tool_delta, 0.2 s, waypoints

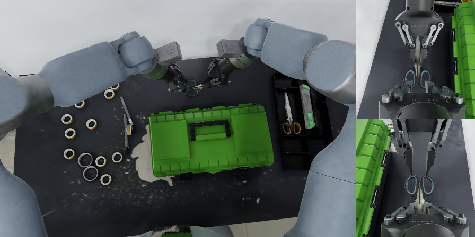R 86 947 416, -46 88 -9, -19 0 98, 13. L 29 917 403, 46 88 9, 19 0 -98, 27. Camera 1014, 0 95 30, 100 0 0

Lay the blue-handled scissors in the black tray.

R492510486489503512487 L500500500500500500499
